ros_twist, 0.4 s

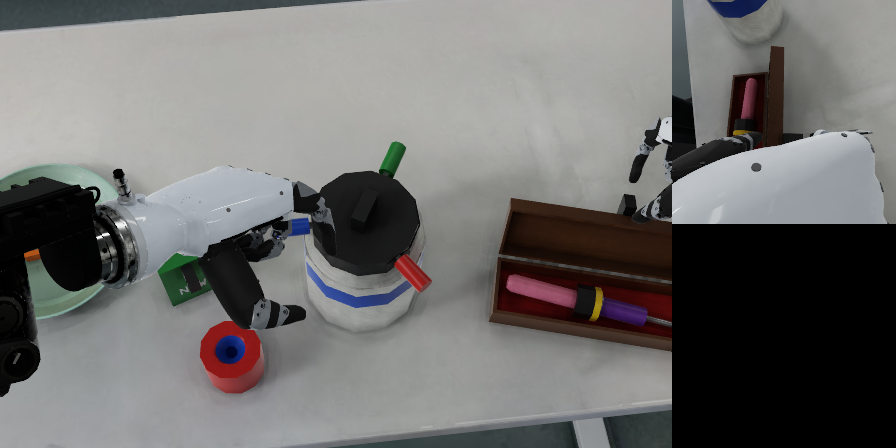R 495 -288 117, -2 60 -80, 95 -24 -21, 49, tips -27 110 189, -31 180 207, -38 125 157, -59 130 148, -79 136 140. L 344 61 302, -36 -62 -70, 87 -49 -2, 50, tips 9 107 196, 10 190 202, 23 127 151, 45 133 145, 66 138 140. Camera 82 64 888, 47 -4 -88, -8 -100 0

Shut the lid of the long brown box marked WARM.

right_twist: {linear: {x: -0.010, y: 0.002, z: -0.053}, angular: {x: 0.00, y: 0.00, z: 0.00}}
right_gripper: {position: 0.055}
right_thumb: {thumb_x: 0.000, thumb_y: 0.000, thumb_z: 0.000}
right_index: {index_x: 0.000, index_y: 0.000, index_z: 0.000}
right_middle: {middle_x: 0.000, middle_y: 0.000, middle_z: 0.000}
right_ring: {ring_x: 0.000, ring_y: 0.000, ring_z: 0.000}
right_little: {little_x: 0.000, little_y: 0.000, little_z: 0.000}
left_twist: {linear: {x: 0.000, y: 0.000, z: 0.000}, angular: {x: 0.00, y: 0.00, z: 0.00}}
left_gripper: {position: 0.056}
left_thumb: {thumb_x: 0.000, thumb_y: 0.000, thumb_z: 0.000}
left_index: {index_x: 0.000, index_y: 0.000, index_z: 0.000}
left_middle: {middle_x: 0.000, middle_y: 0.000, middle_z: 0.000}
left_ring: {ring_x: 0.000, ring_y: 0.000, ring_z: 0.000}
left_little: {little_x: 0.000, little_y: 0.000, little_z: 0.000}
